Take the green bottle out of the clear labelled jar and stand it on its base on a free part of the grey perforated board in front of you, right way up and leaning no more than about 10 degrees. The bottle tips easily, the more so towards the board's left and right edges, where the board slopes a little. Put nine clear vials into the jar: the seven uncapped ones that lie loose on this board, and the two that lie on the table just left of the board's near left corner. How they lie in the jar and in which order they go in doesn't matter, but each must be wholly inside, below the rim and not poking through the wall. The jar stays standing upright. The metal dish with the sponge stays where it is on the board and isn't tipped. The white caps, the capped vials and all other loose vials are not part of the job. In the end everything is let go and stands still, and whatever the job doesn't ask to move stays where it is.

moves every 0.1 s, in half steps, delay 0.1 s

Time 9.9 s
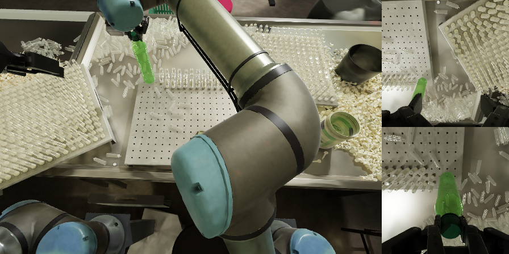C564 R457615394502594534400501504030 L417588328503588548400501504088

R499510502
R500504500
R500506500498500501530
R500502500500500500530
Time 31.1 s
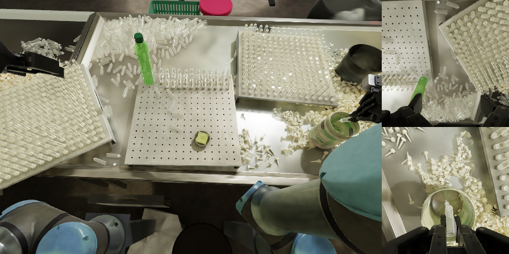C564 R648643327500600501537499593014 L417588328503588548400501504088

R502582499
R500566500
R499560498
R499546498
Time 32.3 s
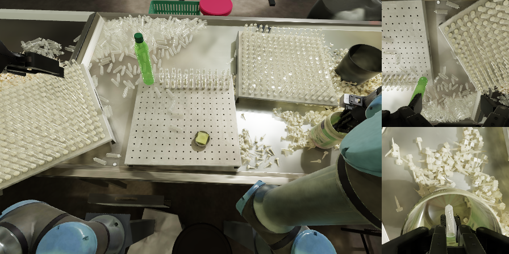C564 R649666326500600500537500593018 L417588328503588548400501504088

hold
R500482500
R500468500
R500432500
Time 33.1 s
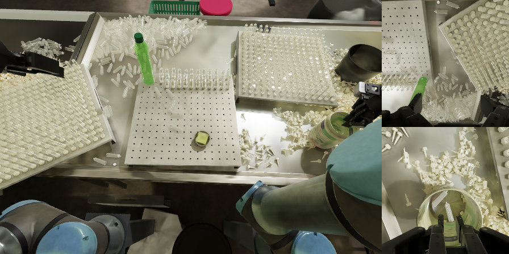C564 R648648326500600500537500593021 L417588328503588548400501504088

R458414506500498508500
R424456510502496514510
R404478514503496518510
R370506520505492524509
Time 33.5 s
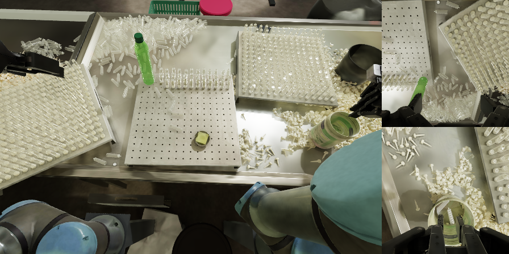C564 R640635327494600500536502593026 L417588328503588548400501504088

R352518521504492528500
R335528521507492529500
R335528521507492531500
R333528522507492531500
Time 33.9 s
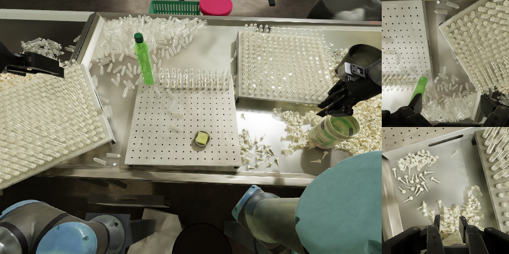C564 R613638331477597503531504595031 L417588328503588548400501504088

R333528522505492532500
R333528522507494531500
R333528522507494531500
R335528521509494531500
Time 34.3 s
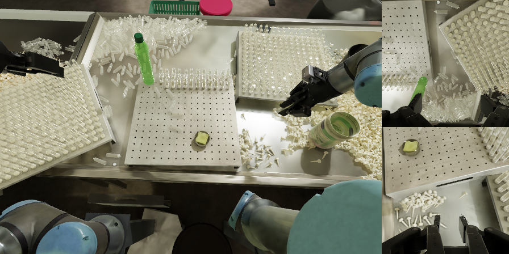C564 R583643335458591505525506597031 L417588328503588548400501504088

R335528521509492531500
R335528521509492531500
R335528521509492531500
R333528522509494531500
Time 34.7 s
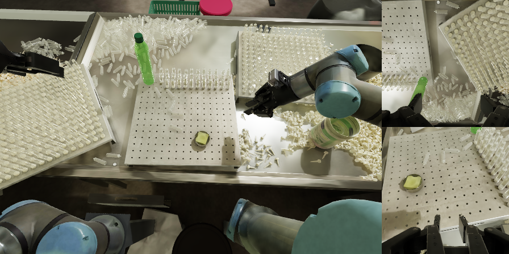C564 R557648339443582508520505598031 L417588328503588548400501504088

R335528521509494531500
R339526520508494529500
R345526519508494529500
R363528517507496523500
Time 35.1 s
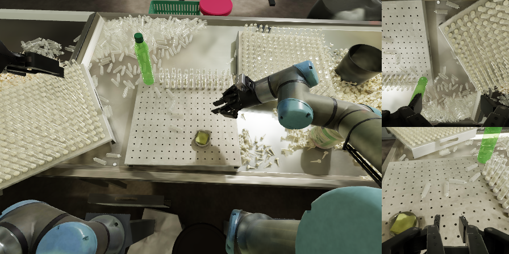C564 R524653344427568510515502599031 L417588328503588548400501504088

R379530515506498519500
R405530511503498512500
R421530509503498510500
R450524506
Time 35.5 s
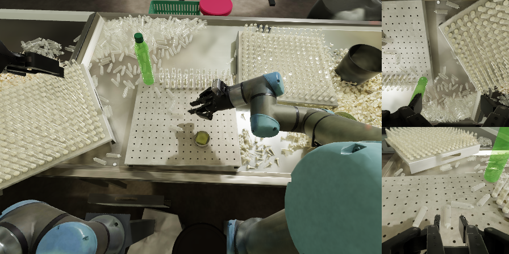C564 R503659346420559511514500599031 L417588328503588548400501504088

R466518506
R484508503
R492504500
hold
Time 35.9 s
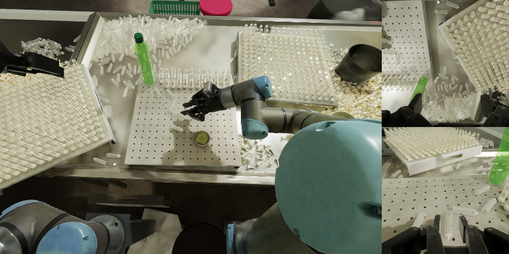C564 R498662347419558511513500599031 L417588328503588548400501504088

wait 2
R496510501500502500500
R490520501
R484536501500504500500
R480542502500506500500
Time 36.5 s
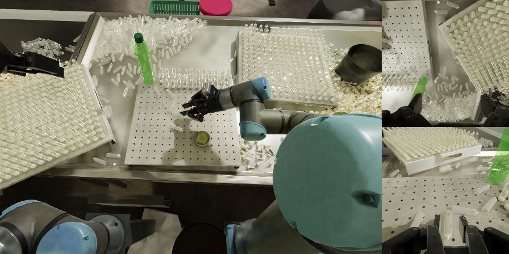C564 R497664347419557512514500599031 L417588328503588548400501504088

R484540501
R487532500
R492522500
R492520500
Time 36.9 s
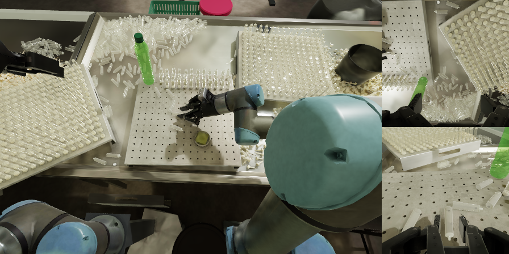C564 R494670348419557514517500599031 L417588328503588548400501504088

R496510501
R498504501
R500500500500500500469
R500500500500500500469
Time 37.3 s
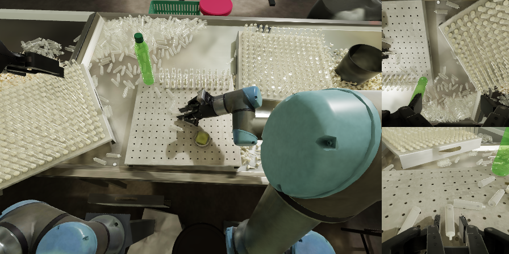C564 R493672348419557514517500599030 L417588328503588548400501504088

R500500500500500500471
R500500500500500500487
R504488501500500500487
R508476500500500500487
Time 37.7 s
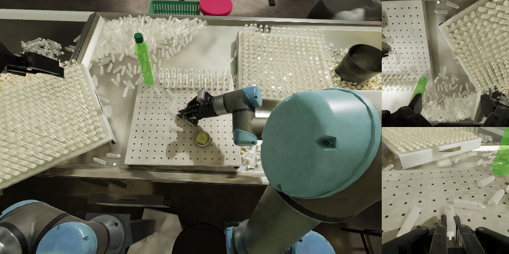C564 R493672348419557514517500599013 L417588328503588548400501504088

R516454499
R522440498
R522436498
R520442498
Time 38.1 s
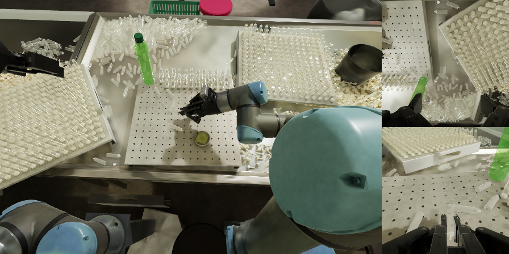C564 R496664347419558513517500599013 L417588328503588548400501504088

R515458500
R513468500
R507484502
R503492503
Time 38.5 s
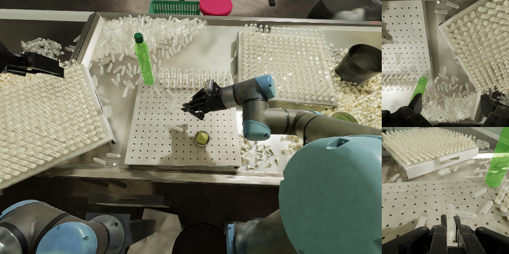C564 R498657346419558513517500599013 L417588328503588548400501504088

hold
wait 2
R512490499
R526484496
R558472493501500496490
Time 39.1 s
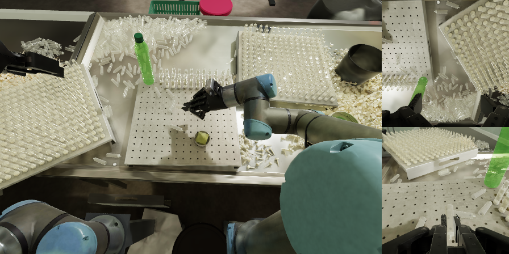C564 R499657347419558513517500599013 L417588328503588548400501504088

R580470489500500492490
R616468484497500482490
R637470483495500476490
R654472479496500472490
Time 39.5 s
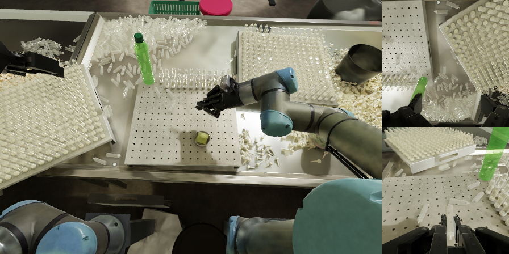C564 R512652345422561513517500599013 L417588328503588548400501504088

R658474478497500470490
R660476478497500470490
R661476480495500468490
R660478478495500470490
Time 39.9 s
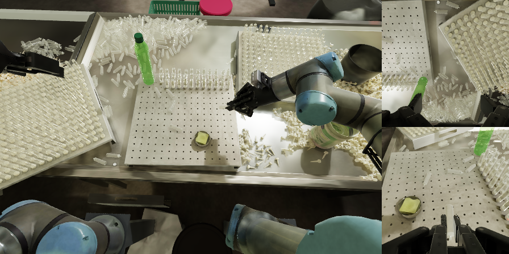C564 R544647341436576511517500599013 L417588328503588548400501504088

R661478480495500470490
R660478478495500470490
R660476478495500468490
R660476476495500468490
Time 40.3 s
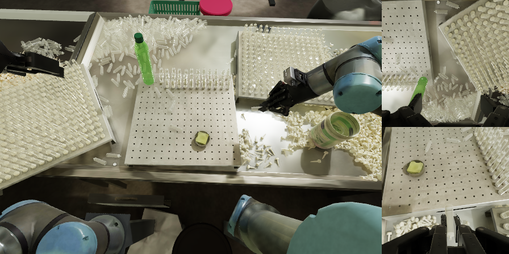C564 R569643337450586509517500599013 L417588328503588548400501504088

R660476478495500470490
R660476478495500470490
R660478478493500471490
R660478476493500469490
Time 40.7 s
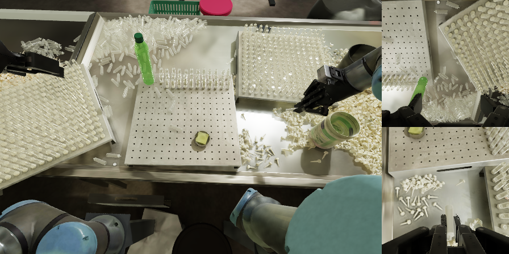C564 R602638333470595505516500599013 L417588328503588548400501504088

R660478478495500470490
R650478479496500472490
R641480481496500474490
R616498484496500478490
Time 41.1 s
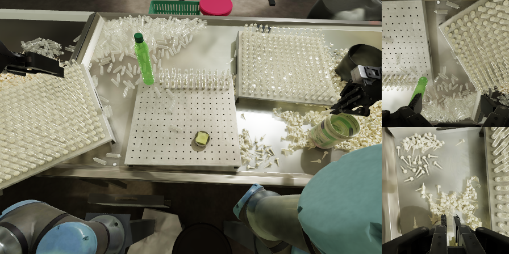C564 R627635329486599503516500599013 L417588328503588548400501504088

R600514485496500480490
R570548490496500487490
R552570491497500490490
R526594495
